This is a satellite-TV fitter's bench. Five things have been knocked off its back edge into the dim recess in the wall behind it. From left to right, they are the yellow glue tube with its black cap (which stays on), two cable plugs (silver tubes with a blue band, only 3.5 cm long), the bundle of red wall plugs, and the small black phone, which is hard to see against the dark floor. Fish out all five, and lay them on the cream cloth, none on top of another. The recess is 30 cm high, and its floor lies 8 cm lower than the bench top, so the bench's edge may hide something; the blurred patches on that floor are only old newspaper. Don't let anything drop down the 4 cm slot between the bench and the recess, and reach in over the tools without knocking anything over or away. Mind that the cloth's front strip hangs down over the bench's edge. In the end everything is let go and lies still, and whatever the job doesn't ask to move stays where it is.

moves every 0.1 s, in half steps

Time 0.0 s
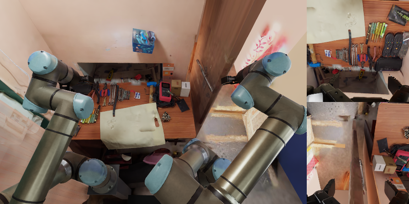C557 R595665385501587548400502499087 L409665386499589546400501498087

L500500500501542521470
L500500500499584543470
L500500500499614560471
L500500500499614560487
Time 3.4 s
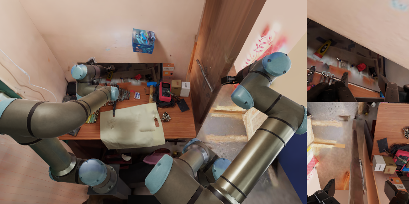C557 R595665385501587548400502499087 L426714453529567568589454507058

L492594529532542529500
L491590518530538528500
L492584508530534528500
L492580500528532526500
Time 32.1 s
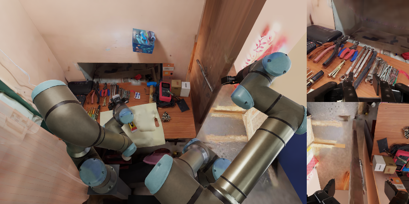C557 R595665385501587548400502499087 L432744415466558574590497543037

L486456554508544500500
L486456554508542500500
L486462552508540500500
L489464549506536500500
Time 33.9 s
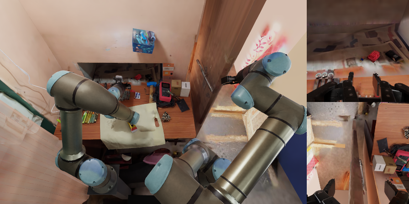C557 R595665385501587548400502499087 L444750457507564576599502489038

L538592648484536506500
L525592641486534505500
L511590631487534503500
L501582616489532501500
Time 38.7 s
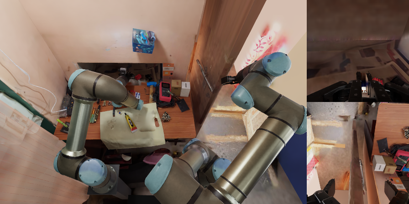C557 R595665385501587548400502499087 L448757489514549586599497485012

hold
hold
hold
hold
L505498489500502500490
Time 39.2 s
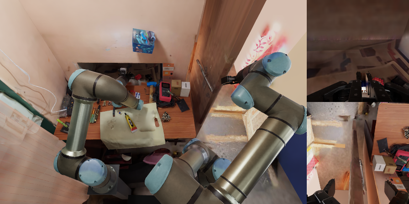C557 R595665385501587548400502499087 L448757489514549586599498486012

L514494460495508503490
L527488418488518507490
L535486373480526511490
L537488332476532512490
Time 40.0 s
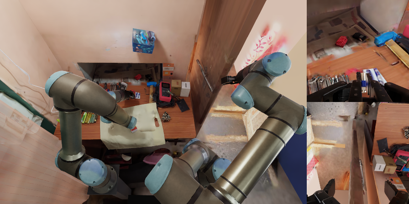C557 R595665385501587548400502499087 L456755433532571563588502453011

L493510304479530509490
L489512344483524508490
L492508403489514503490
L497504456496508501490
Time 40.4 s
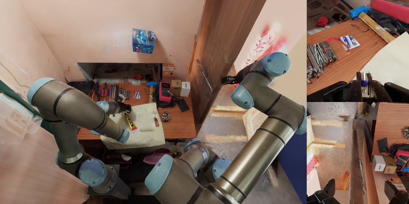C557 R595665385501587548400502499087 L455757408537578551581500441011

L501500488
hold
hold
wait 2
L500510500
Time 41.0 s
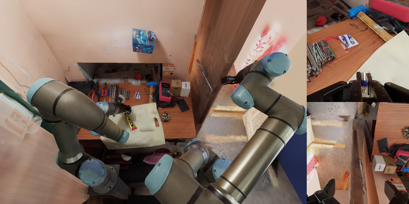C557 R595665385501587548400502499087 L455757407537578551580500440011

L500520500
L500528500
L500528500
L500526500
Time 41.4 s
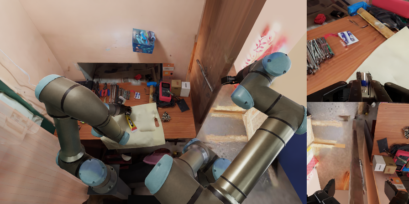C557 R595665385501587548400502499087 L455761407537578551580500440011

L498528499
L498522499
L498518499
L500508500500498500520
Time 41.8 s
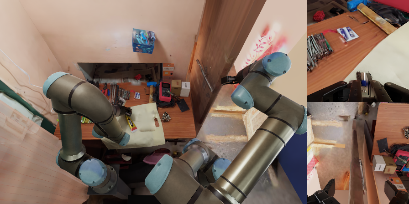C557 R595665385501587548400502499087 L455765407537578551580500440011

L500504500500498500520
L500500500500500500520
L500500500500500500512
hold
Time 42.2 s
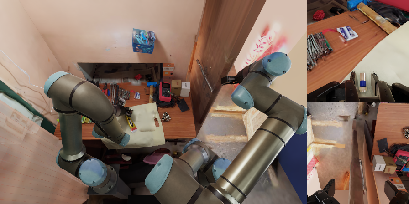C557 R595665385501587548400502499087 L455765407537578551581500441031

hold
hold
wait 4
L499474504503502497500
L499448510503502495500
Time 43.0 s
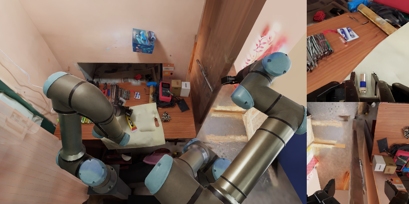C557 R595665385501587548400502499087 L455763407538577551580500441031

L500414531512504485500
L501402550521504476500
L499406568526504470536
L497416574527504468536
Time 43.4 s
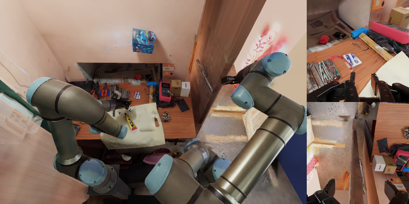C557 R595665385501587548400502499087 L455746416550564559579496438038

L498436572524504471536
L497446567522504473523
L500470539512502485509
L499488518504500493500
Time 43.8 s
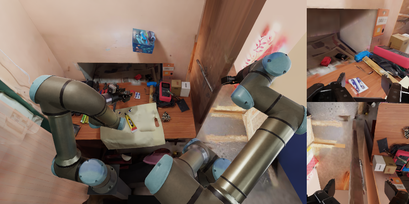C557 R595665385501587548400502499087 L455738426559549564576492436067

hold
hold
hold
hold
L501504513
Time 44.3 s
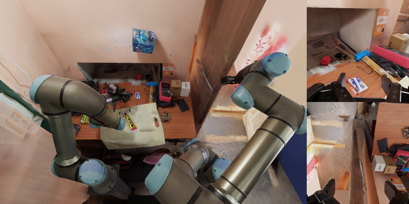C557 R595665385501587548400502499087 L455738427559549564577492436067

L505518545499498502500
L508538589496496507500
L513560634493494513500
L515576663490492514500
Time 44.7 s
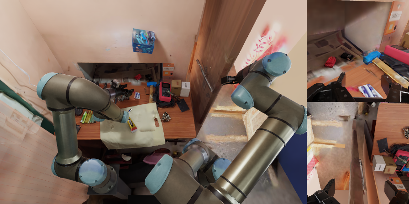C557 R595665385501587548400502499087 L456745444555553565579494439067

L517590680488492515500
L514596683487492517500
L513598679487492519500
L511598666489492518500
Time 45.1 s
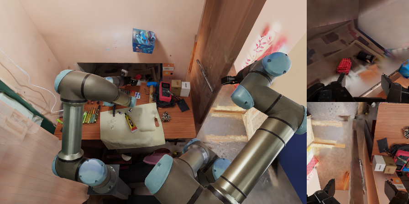C557 R595665385501587548400502499087 L459762477545564563582498443067

L510592645490494516500
L507582617490496514500
L504564588493498513500
L502540554496498509500
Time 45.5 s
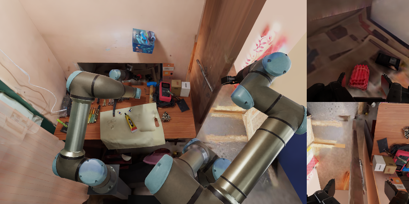C557 R595665385501587548400502499087 L460775498538570560584502446067

L500520523
L501508504
L501504498
L501504498
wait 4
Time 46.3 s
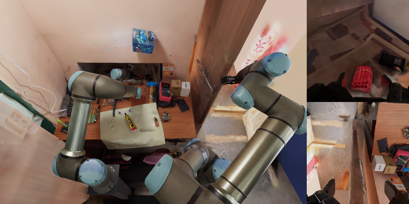C557 R595665385501587548400502499087 L460776499536571560584503446067

hold
L503510503497500503500
L506518508496500507500
L510524511494504509500
L510522511496506507500
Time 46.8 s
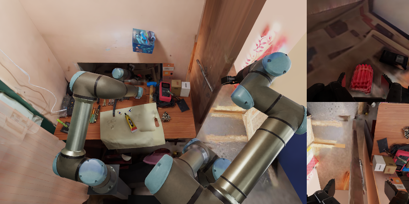C557 R595665385501587548400502499087 L461780500534574558583505445067

L510522511495510505500
L509522513495512505500
L509520513495512505500
L507520514495512503500
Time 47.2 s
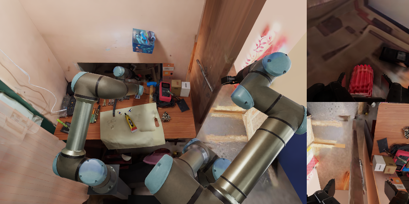C557 R595665385501587548400502499087 L463784502536577553579505439067

L506516510498508501500
L504512509498506501500
L501504504499502502460
L501500504500502500460
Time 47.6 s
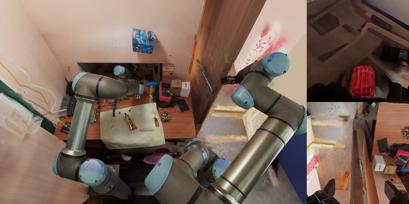C557 R595665385501587548400502499087 L464786503537578551577505436059

L500498500500500500460
L500498500500500500460
L499498502500500500460
L499498502500500500460
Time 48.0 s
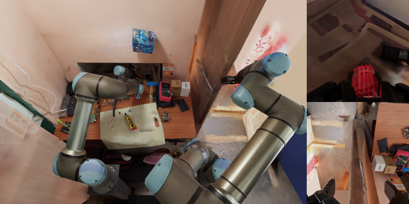C557 R595665385501587548400502499087 L464786504537578551577505436040

L500498500500500500460
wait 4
L497490495501494498490
L495482488503488497490
L489460470508474494490
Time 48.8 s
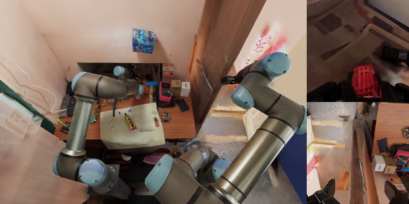C557 R595665385501587548400502499087 L463784502535577553580505441039

L486444459511466490490
L482428450516460488490
L483426452520462487490
L487422453526466488490
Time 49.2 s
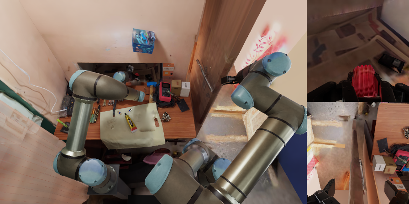C557 R595665385501587548400502499087 L460772494526569568592503461039

L488420458532472488490
L492426467534482490490
L496434474535488491490
L501462488522496495490
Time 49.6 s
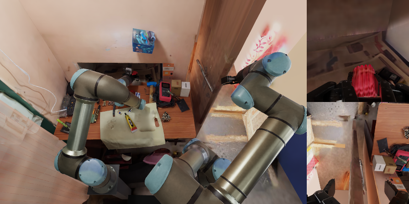C557 R595665385501587548400502499087 L458759488521551583596504473039

L502484494509498498490
L500504500
hold
hold
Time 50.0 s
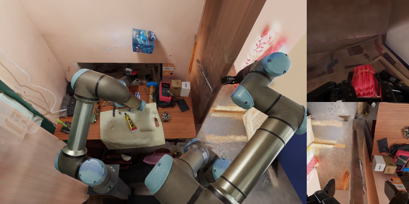C557 R595665385501587548400502499087 L458758487521550584596504474039

hold
L508496486499504502490
L526486447492516506490
L550476387484530512490
L564468326477544519490
L563472275474554522490
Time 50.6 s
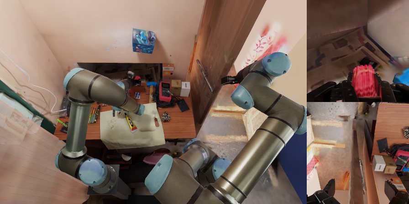C557 R595665385501587548400502499087 L466754465532561573589508455039

L549478240472560522490
L531490231471558517490
L513498245474552514490
L500504287480542511490
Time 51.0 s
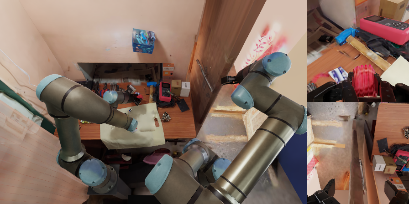C557 R595665385501587548400502499087 L471752419545575548567507426039

L495506358488528507490
L498504435495514503490
L500502485
hold
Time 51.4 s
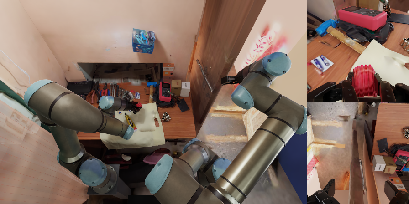C557 R595665385501587548400502499087 L471752406548578541559505420039

hold
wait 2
L501512498
L501524498
L501532498
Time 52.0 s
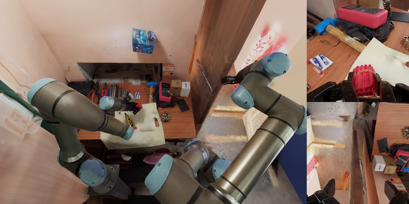C557 R595665385501587548400502499087 L471755406548578541559505420039

L501532498
L500530500
L500530500
L500532500
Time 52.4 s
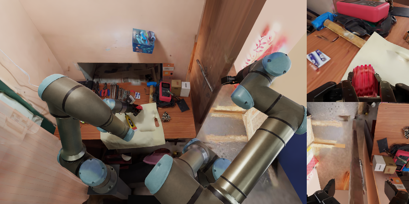C557 R595665385501587548400502499087 L471760406548578540559505420039

L500532500
L499524498
L499516498
L499506498500500500521
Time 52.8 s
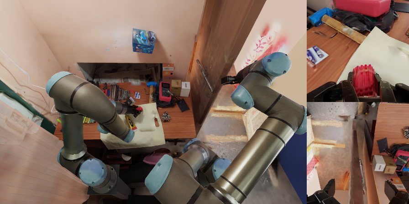C557 R595665385501587548400502499087 L471764406548578540559505420039

L500504500500500500521
L500500500500500500521
L500500500500500500518
hold
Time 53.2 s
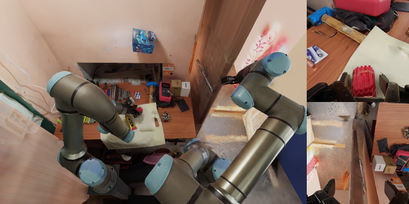C557 R595665385501587548400502499087 L471764406548578540559505420060

hold
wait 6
L497474503501500496500
L494450507503500490500
L482420522508502477500
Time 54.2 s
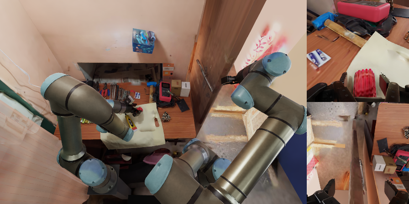C557 R595665385501587548400502499087 L470759407551575541559503420061

L471410534510502468500
L459412547514502462526
L458420549512502462526
L456434551512502462526
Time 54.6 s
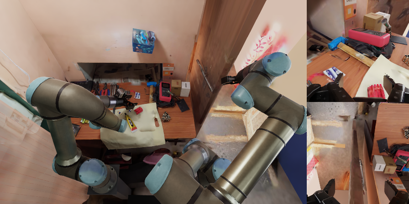C557 R595665385501587548400502499087 L464743415567558545558496419080

L454438550512500462513
L457450547511500466500
L460456543510498468500
L476476527505500481500
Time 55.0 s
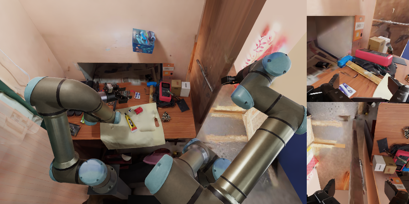C557 R595665385501587548400502499087 L456734423578539549557489418087

L489492512502500492500
hold
hold
hold
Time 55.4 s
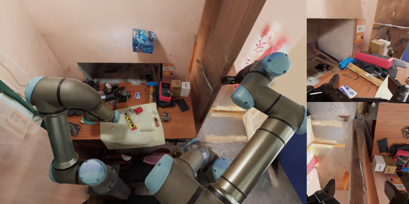C557 R595665385501587548400502499087 L455734424579538549556489418087

hold
L501504513
L507520545497496503500
L513546592492494506500
L523570636487492511500
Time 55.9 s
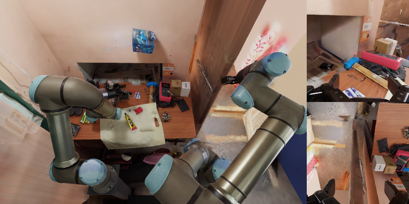C557 R595665385501587548400502499087 L457738434576541550559488420087

L531588667486492515500
L540600682485490519500
L546610688484490521500
L550612680484490523500
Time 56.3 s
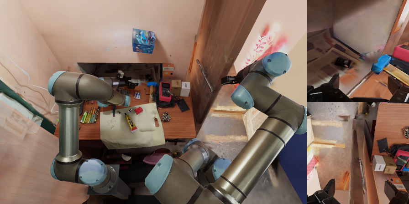C557 R595665385501587548400502499087 L464756467568554550565488425087

L550610664484492523500
L549602639484494521500
L543588612487496519500
L535568581490496514500
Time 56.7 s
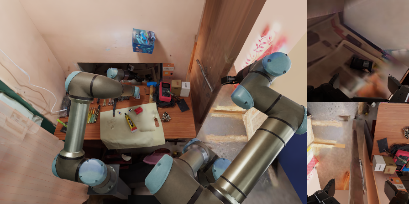C557 R595665385501587548400502499087 L472772492558567547569490428087

L522544549495498511500
L511522520
L505510503
L502506499
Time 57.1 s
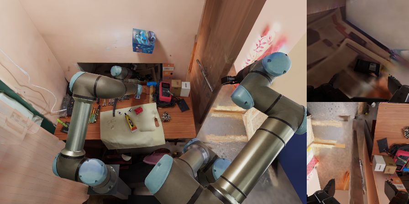C557 R595665385501587548400502499087 L474776496556569546570491429087

L501506498
L501504498
L501504498
L501504498
L501504498
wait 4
L504510499498506499500
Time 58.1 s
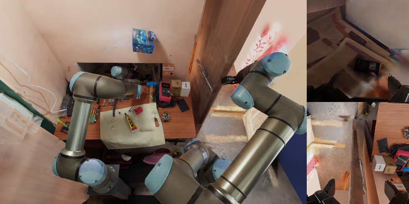C557 R595665385501587548400502499087 L474777496556569546570491429087

L511518499498512501500
L516524500498518501500
L516522502499518504500
L518522503499516504500
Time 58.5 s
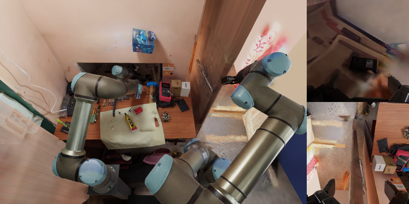C557 R595665385501587548400502499087 L477781496559571539562491422087

L517520505499516504500
L521518507499514504500
L522514510500514506500
L524512512502510507500
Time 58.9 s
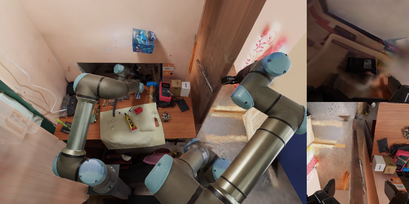C557 R595665385501587548400502499087 L480784497560573534555493417087

L523512514502510507500
L522510518502508507500
L522508518502506507500
L522504520504502507500
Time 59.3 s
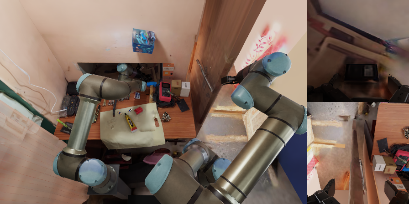C557 R595665385501587548400502499087 L484786500558575532552497415087

L520504520504498507500
L516502517502496507500
L511502513
L504500507499498502460
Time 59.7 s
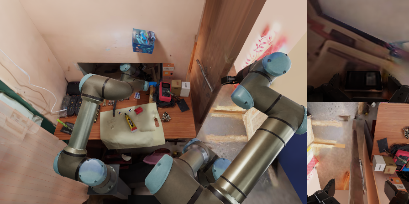C557 R595665385501587548400502499087 L487787503555577534553500415087

L501498504500500500460
L500498500500500500460
L502498501500500500460
L500498500500500500460
